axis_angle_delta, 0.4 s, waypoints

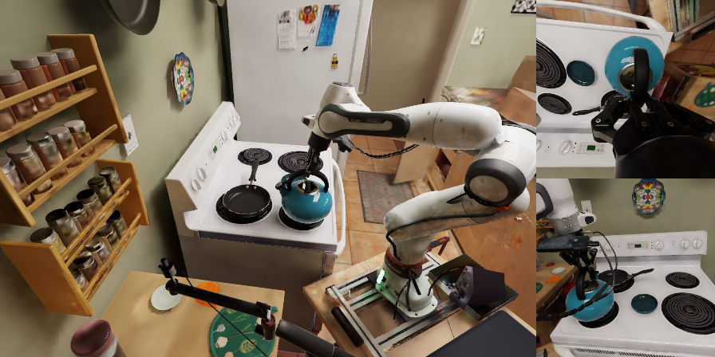R 337 216 227, 11 22 -97, -87 49 1, 28. Camera -442 732 847, 74 -34 -58, -41 -91 0

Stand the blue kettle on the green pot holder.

position: 0.5 0.1 1.4; rotation: 0.23 -0.97 0.00 1.4; gripper: 0.0
